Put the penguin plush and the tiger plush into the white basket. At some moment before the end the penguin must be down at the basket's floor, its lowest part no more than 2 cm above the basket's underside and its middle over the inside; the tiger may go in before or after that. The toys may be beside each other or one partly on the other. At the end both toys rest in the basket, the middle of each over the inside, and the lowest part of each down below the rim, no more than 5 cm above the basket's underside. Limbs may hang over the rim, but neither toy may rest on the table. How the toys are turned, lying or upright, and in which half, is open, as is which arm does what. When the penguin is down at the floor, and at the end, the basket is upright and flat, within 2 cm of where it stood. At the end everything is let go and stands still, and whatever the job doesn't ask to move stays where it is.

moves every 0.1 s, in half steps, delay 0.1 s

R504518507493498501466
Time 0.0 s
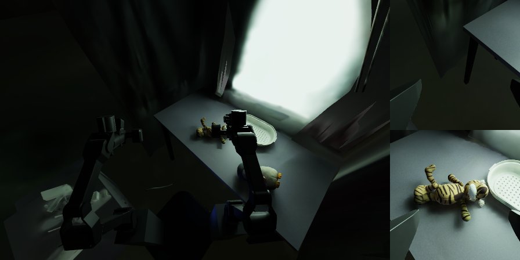C551 R539647374499564577600500501087 L411646368494564576600502506086

R508538515486498499466
R514566525476496500481
R519582534469494501500
R522594540466492503500
R522596540466490506500
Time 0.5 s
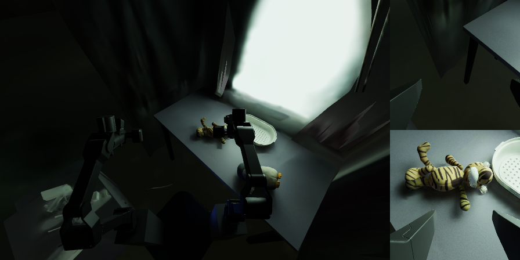C551 R541659379497575566600502503054 L411647368494564576600502506086

R522596540467490511500
R522598540467492511500
R518588535470492511500
R516578534472492511500
R512558526480494510500
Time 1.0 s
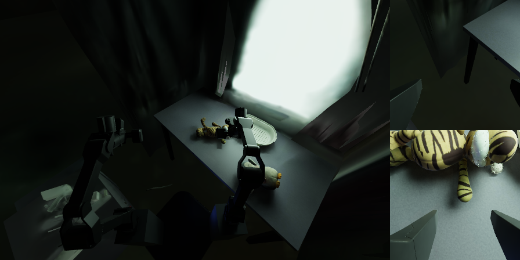C551 R547685389485591539599513509052 L411647368494564576600502506086

R510542518487496506500
R504520510495498504500
R501506504
hold
hold
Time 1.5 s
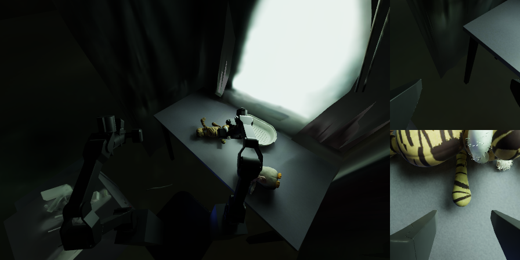C551 R549693392480593531598518510052 L411647368494564576600502506086

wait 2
R495516507
R492536512500502497500
R487558519
R486566523500502497500
R487560522
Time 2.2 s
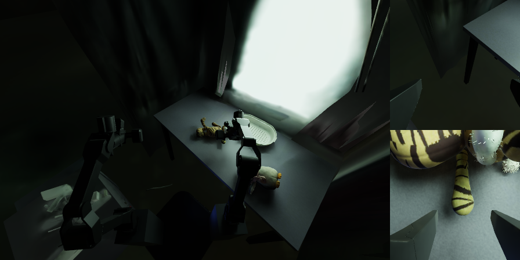C551 R547701394481593531598517510052 L411647368494564576600502506086

R489550518
R493538514
R495532510
R495524507
R497518505
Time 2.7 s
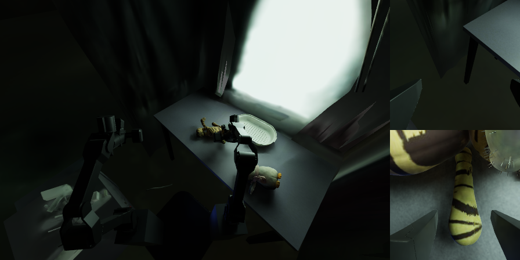C551 R545711398482593532598516510052 L411647368494564576600502506086

R498510504
hold
hold
hold
hold
R500500500500502500460
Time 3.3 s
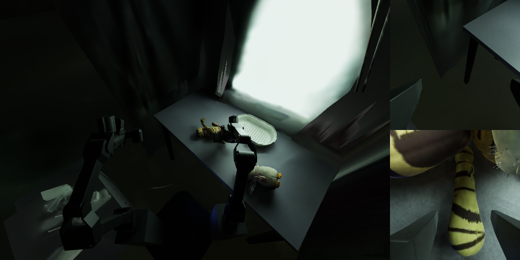C551 R544713399482593532598516509052 L411647368494564576600502506086

R500498500502500499460
R502500499502500499463
R500498500500500500478
R500500500500500500480
R500498500500500500480
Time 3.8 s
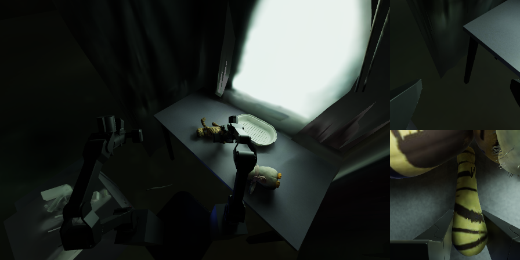C551 R544713399482593532598516509021 L411647368494564576600502506086

R500502497500500500481
R500500500
hold
hold
hold
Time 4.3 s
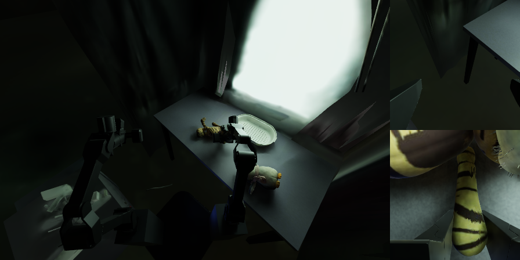C551 R544713399482593532598516509020 L411647368494564576600502506086

R502488499
R500474500
R500450500
R500436500
R513420502500512500490
R524412506500522500490
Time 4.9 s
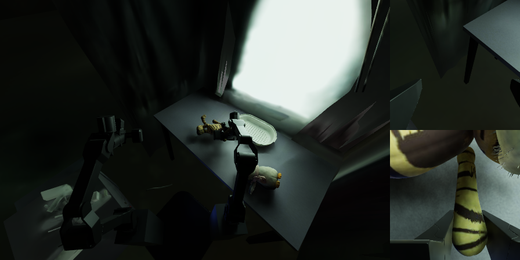C551 R545703398482593532598516508020 L411647368494564576600502506086

R549430510497542500490
R564454513497556500490
R571478515498562501490
R570488516501562502490
R570494516503562500490
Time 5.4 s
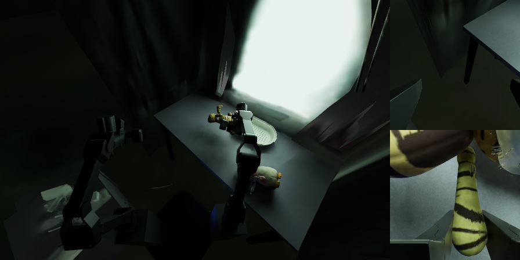C551 R558691401497594534593515467020 L411647368494564576600502506086

R570496516504562502490
R571498517506562500490
R571498517508562501490
R571500517511562501490
R571502517511560501490
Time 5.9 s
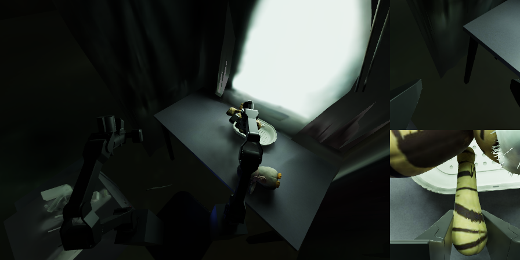C551 R575691405516593534564517425020 L411647368494564576600502506086

R573502516513560499490
R574504515514562501490
R573506516517560501490
R571504517518560500490
R569510514517556498490
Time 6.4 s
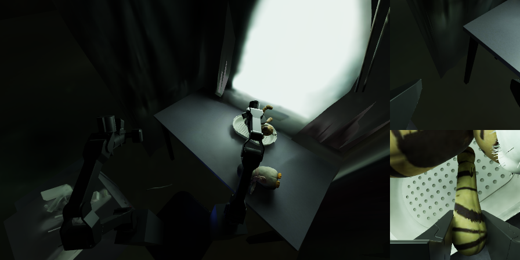C551 R594693409534589531518526405020 L411647368494564576600502506086

R564510515517552498490
R543522510508534501490
R518528505501516502490
R505518503
R501508502
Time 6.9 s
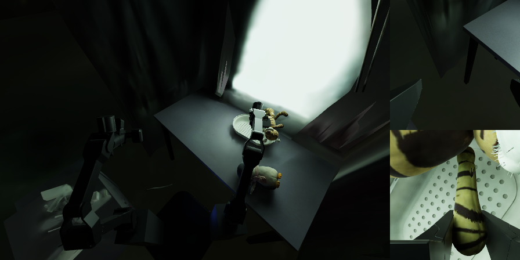C551 R604698412544587524488532406020 L411647368494564576600502506086

hold
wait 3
R500512503504500502490
R497528503505496506490
R494536502505496506490
R497528503
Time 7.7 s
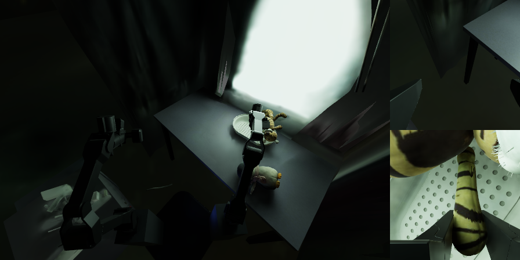C551 R604702412542587527488534407020 L411647368494564576600502506086

R500520503
R498516501
R500512500
R500504500
hold
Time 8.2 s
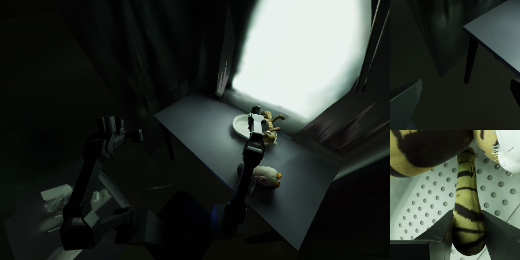C551 R604706413541587528489536407020 L411647368494564576600502506086

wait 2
R500502500500500500529
R500500500500500500529
R500502500498500501526
R500500500500500500505
hold
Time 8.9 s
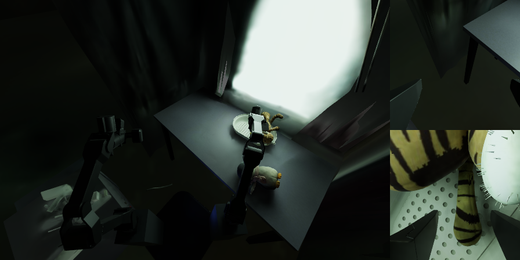C551 R604706412541587528489536407051 L411647368494564576600502506086

hold
hold
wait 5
R495488497
R489478494
R481460487
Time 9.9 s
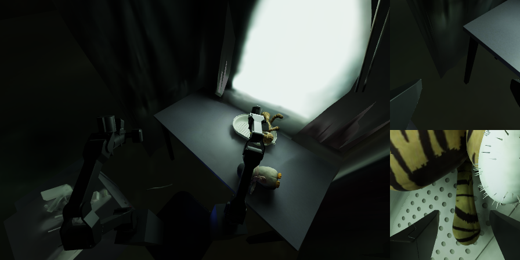C551 R603705412541587528489535407049 L411647368494564576600502506086

R473448481
R467432465496492501500
R462422454493486501500
R462438430486466496500
R465460411482450495500
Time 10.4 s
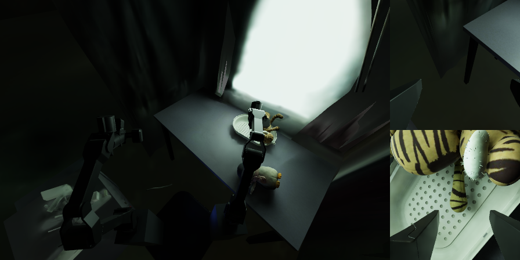C551 R596689404539588528496533406049 L411647368494564576600502506086

R468478403481440493500
R472480402482440492500
R471482403484440490500
R468482403485440492500
R468480400486440491500
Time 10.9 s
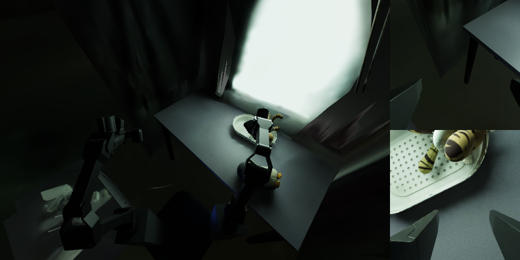C551 R588682380528590533544518412049 L411647368494564576600502506086

R470478399489438488500
R469480395491440487500
R466482394491440487500
R466484394492444485500
R467490393495446483500
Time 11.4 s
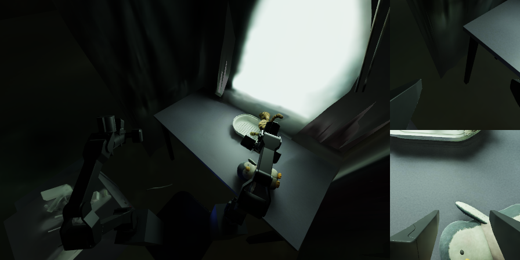C551 R581676357519591538581507442049 L411647368494564576600502506086

R467498393497450481500
R467506393498454483500
R469522395498462480500
R468534397500468479500
R473560412498480480500
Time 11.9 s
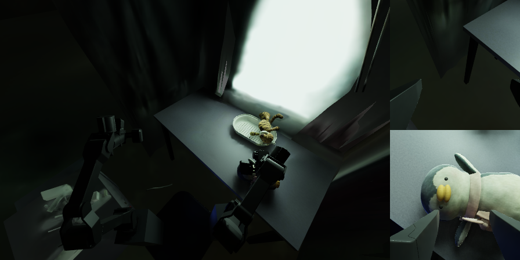C551 R572676327516588544598491482049 L411647368494564576600502506086

R478576423500490484500
R483582438498498486500
R492546467501502492500
R498514491
hold
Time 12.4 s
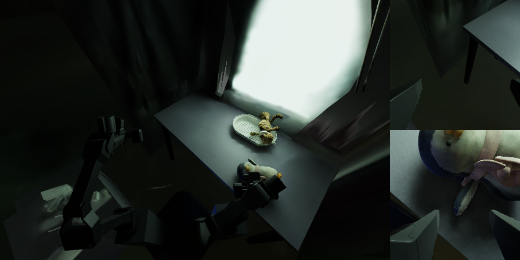C551 R568690312524586546597479488049 L411647368494564576600502506086

hold
hold
R507520505506518500500
R514542509511536501500
R520562514521550503500
R524570516528556502500
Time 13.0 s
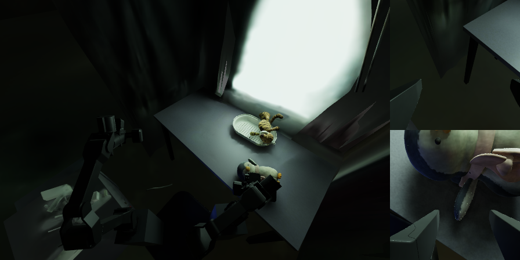C551 R570696313531583546594481472049 L411647368494564576600502506086

R527566519524542503500
R528558523517528501500
R523544523507510499500
R517534520
R515522514
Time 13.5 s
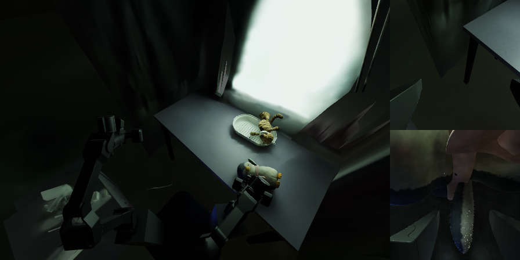C551 R576710319543576548583487445049 L411647368494564576600502506086

R509518511
R504510505
R501504502
hold
hold
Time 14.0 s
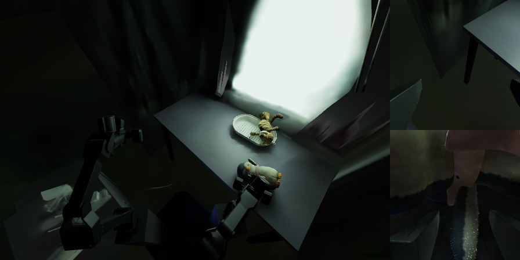C551 R577713320543577548583487446049 L411647368494564576600502506086

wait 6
R500498500501500502460
R500500500500500500460
R501500502500500500467
R498500501500500500485
R500500500500502500486
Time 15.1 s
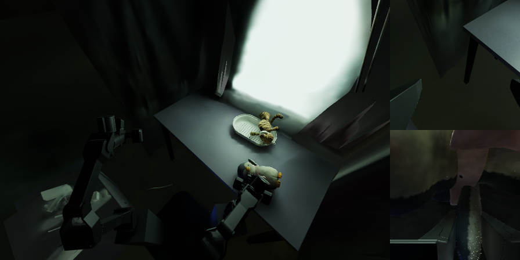C551 R578713320543577548583487446015 L411647368494564576600502506086

R500500500500500500486
hold
hold
hold
hold
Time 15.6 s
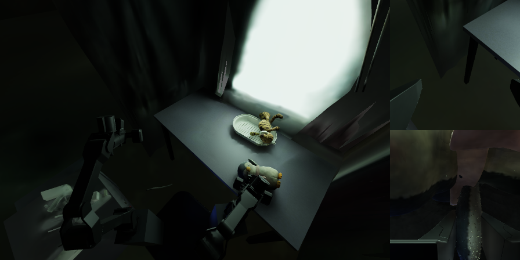C551 R578713320543577548583488445015 L411647368494564576600502506086

R498486501
R500472500
R500450500
R500432500
R498410504
R498398507502496499490
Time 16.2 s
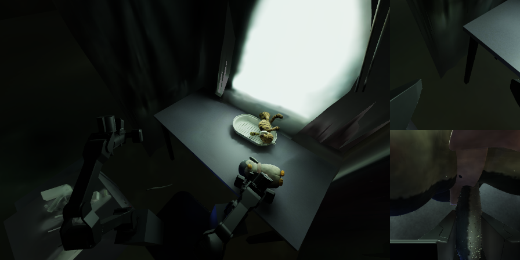C551 R577703320542578547583488446015 L411647368494564576600502506086

R502402533502486499490
R505412557500478500490
R506432583497470500490
R508448594497468500490
R509464601497468500490
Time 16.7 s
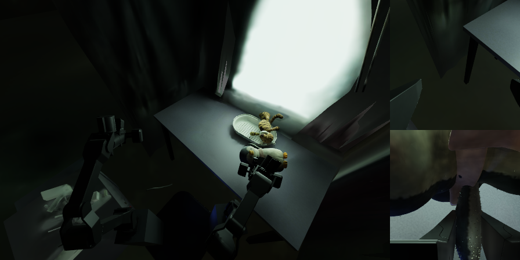C551 R578683332534578552591487460015 L411647368494564576600502506086

R510472606497470500490
R510480608497472500490
R509484607497472500490
R510484606499474498490
R509482607499476498490
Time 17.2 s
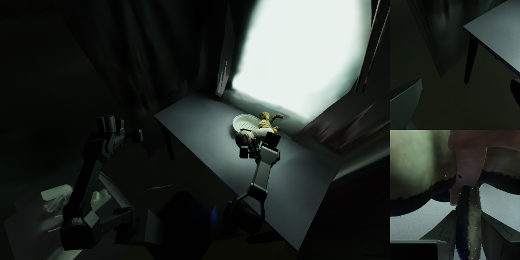C551 R581678358519580556598487485015 L411647368494564576600502506086

R510482608499478498490
R510482608499480498490
R509484607499480498490
R510484606499482498490
R509484607497482500490
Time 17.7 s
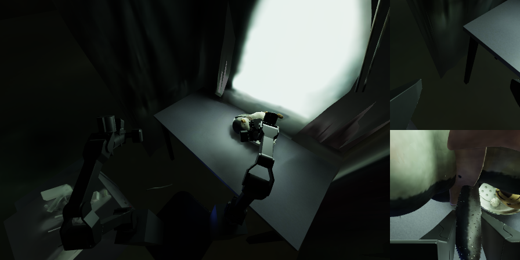C551 R583675383511581557599486501015 L411647368494564576600502506086

R510490606497482500490
R509502604494482502490
R509510604491484502490
R505544573486490505490
R503570540483494507490
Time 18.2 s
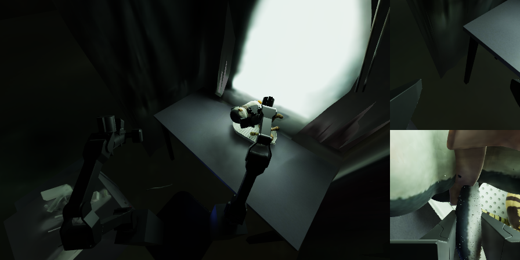C551 R586677410500585552598489518015 L411647368494564576600502506086

R500570516483498507490
R502550506488500505490
R500522503
R497506503
hold
